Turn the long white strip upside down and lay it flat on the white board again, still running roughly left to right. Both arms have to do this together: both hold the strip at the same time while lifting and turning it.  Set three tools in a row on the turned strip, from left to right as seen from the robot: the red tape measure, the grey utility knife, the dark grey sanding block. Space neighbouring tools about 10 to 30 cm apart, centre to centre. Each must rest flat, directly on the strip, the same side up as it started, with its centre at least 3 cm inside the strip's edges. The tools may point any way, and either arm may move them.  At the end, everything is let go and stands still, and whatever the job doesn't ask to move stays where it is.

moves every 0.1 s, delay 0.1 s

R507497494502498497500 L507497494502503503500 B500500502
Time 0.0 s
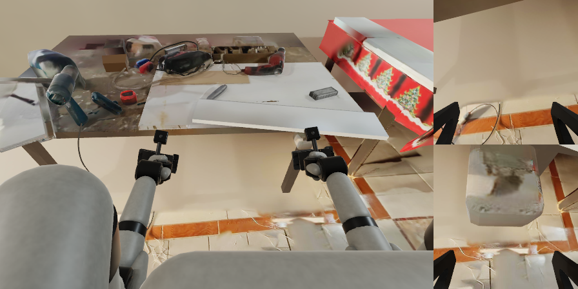C546 R583657384515564575597478499089e572606265 L443659382488564576598521497089e452607263

R514492489504495493500 L514492488505505506500
R521491481505493488494 L524490481507509510494
R525492477505492486494 L527492477507510513494
R516496486502495491500 L516495485505506508500e502506479
R514495491503495491500 L516495492505507508500e505505485
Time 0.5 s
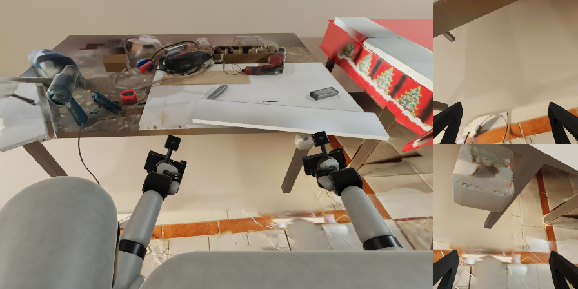C546 R591653377517556581593464505083e579607255 L452655376489555583593535489083e450609254

R512490494506492488500 L523490495508509511500
R513488495507490485494 L536487499510512511493
R512493494505491485494e509497487 L530489500509511512493
R509492498506491485494e507498491 L526489503509510513494e504501499
R506491500507491486500 L527490505509511514500e508502500
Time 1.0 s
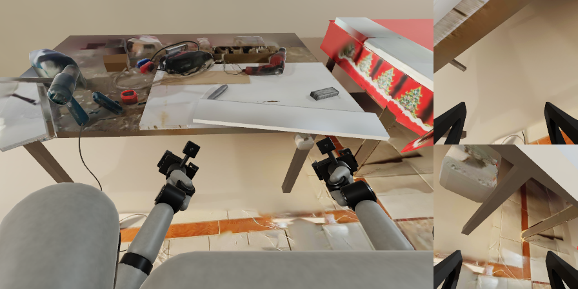C546 R596648374516543589582444512076e585605249 L464650375494540591581555481076e450610250

R508493500506491486496 L530490505509511512500
R509493499506492485500 L534492504508511511500
R508493498506492485495 L531489506509511512494
R506493499506491485500 L529485508510511513494e507500507
R507493499506491485500e503498499 L529486508510511513495e511502506
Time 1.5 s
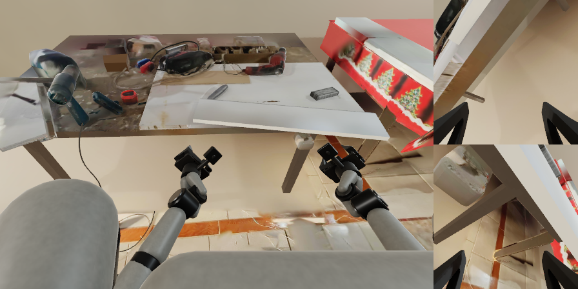C546 R599643374510528596564424515069e590603247 L479645378505525597562575477070e452610253

R507493500506492485500e500500500 L530490506509510512500
R508491501507492486495 L532492504508511512500
R506492500507492487495 L532486506510511512500
R507490501507492486495 L530484508511511512494e509499511
R507488502507491485500e500499507 L531486507510511512494e512500510
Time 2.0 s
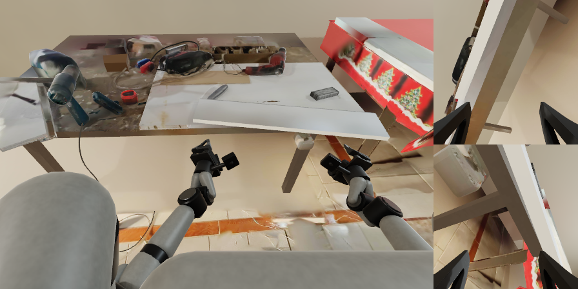C546 R602640373501515599541410514063e592601247 L494640380520512597537591481065e454609258

R506489502507491485495e497501507 L531488506509510512494
R507491501507492487500 L532490505509511512500
R503492501506491487500 L532485507510512512500
R504489502506491486500e499498513 L530484507510511512500e509496515
R504492502504495491500e493504508 L519488504506507507500e511501505
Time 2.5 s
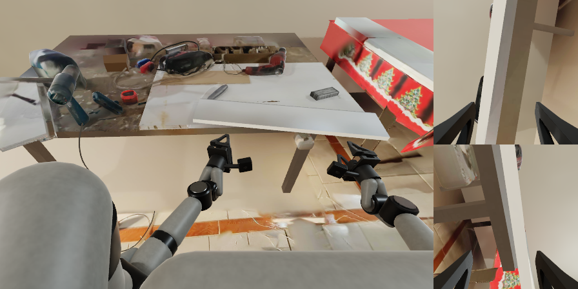C546 R605635373487505599514401507058e593599251 L509635383537504593512599491058e457607265

R503494505504498495495 L516493506504504504495
R496498507504495495495 L518497506504505505495
R500497507503495494500 L518494507504505505500
R501492508503497496500 L517488508505505504500
R497495506502498498500 L512492504504503502500e511501504
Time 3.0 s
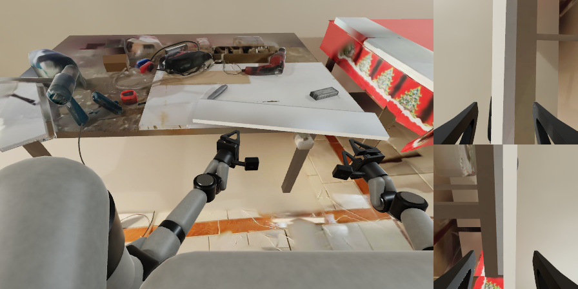C546 R607633375480502598501400502053e590600257 L516633386544502590502600497053e461606270

R496499507e484505513 L509497504e513503500
R496500508e485504514 L506500504
R495500510 L508499505
R495499510 L505497506
R497499509 L505495508
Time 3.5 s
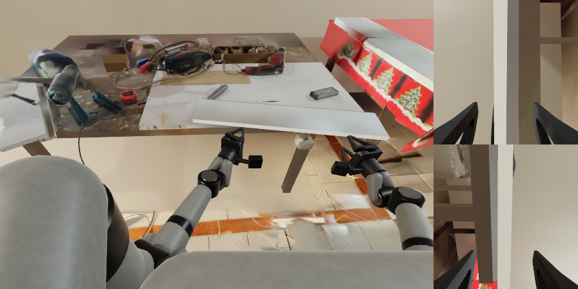C546 R607632378479501598500400501053e584602262 L519633389546501589501600499053e465605272

R496499509e489500513 L506495507
R498498506e491501509 L504496504e509501501
R497498504 L503496502e507502498
R497500502 L502499499
R497501501 L504499498
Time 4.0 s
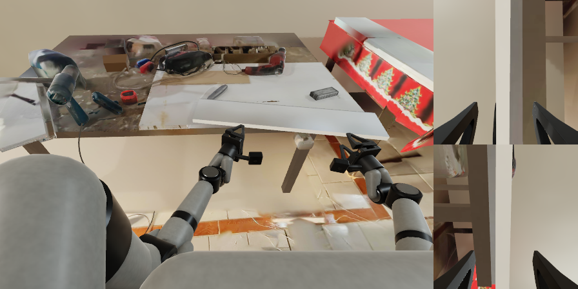C546 R607632380480501598500400501053e581602266 L520632391545500589500600500053e468605275

R497500501 L504497499
R497500501 L503497499
R498500501 L503497499
L502499499
hold
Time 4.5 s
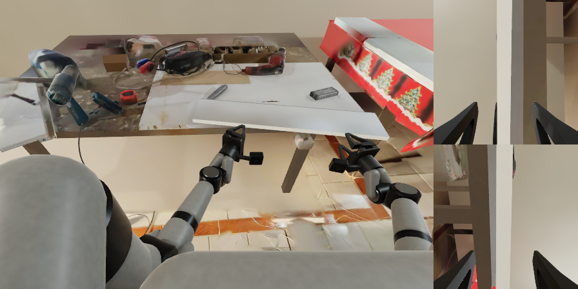C546 R606632380479501598500400501053e581602266 L520632391546500589501600500053e469605275

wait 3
R498501508 L505500508
R496501515 L509499516
R495503520500500500493e501497518 L511499522500500500492e517493523
R494504521499500500493 L509499524500500500492
R496502519500500500493 L508498521501500500493e515496520
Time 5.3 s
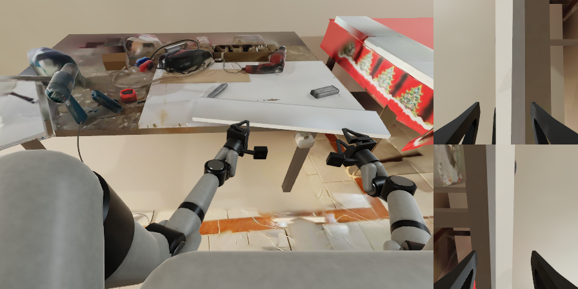C546 R604630386479501598500400501047e581600271 L524630396547501589500600499047e472602279

R497500516e500508510 L509497517e511504513
R499502508501500499460 L504500510500499500460
R499505503500501499460 L500503504499499500460
R499504501500501500474 L497503501500499500474
R500500501500500500485 L497501501500499500485
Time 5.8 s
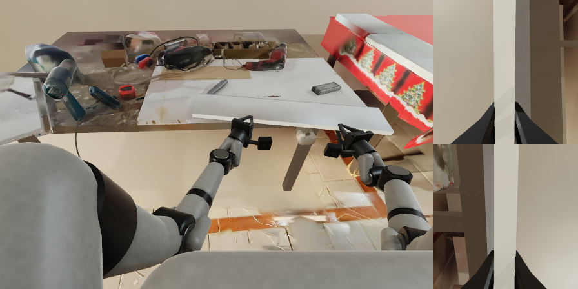C546 R609625393480500598500400500016e586596277 L534624405548501588500600499016e481597287

R500501500499500500485 L497501501500500500485
R500502500499500500485 L497501501500500500485
R500488498498500500490 L498488499499499500490
R500475495497500500490 L498475496497499500490
R496464491494499500490 L495463490494500500490
R492457489491499501490 L491455487492499501490
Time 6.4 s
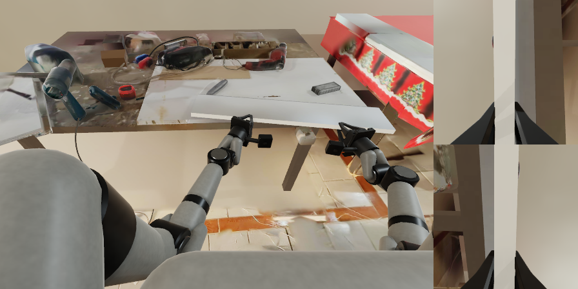C546 R608622392480508598500400508016e584600272 L533621403547508588499600492017e478601282

R485459487489498501490 L484455484489498501490
R480469485485498502490 L479465481486498501490
R477478484483498502490 L476474479484498501490
R477478484483498502490e494506488 L477474479484498501490
R487481491492498501490e501502493 L487476489493499501490
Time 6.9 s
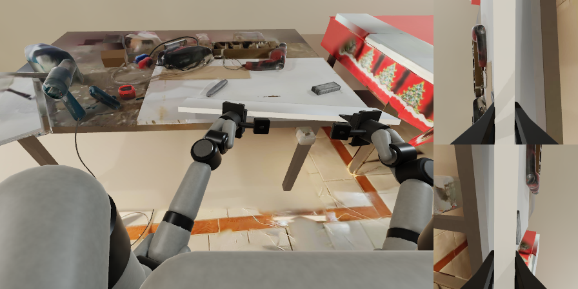C546 R599609384476536590503407538016e575607264 L523608393543535583496593462017e471607270

R487479492493498500490 L486475490493499500490
R481480488486497501490 L480476484486498500490
R476473486484497501490 L476469482485498501490
R476473488485497501490 L476468483486498501490e487494508
R476476488484497501490 L476471484486497501490e487493512
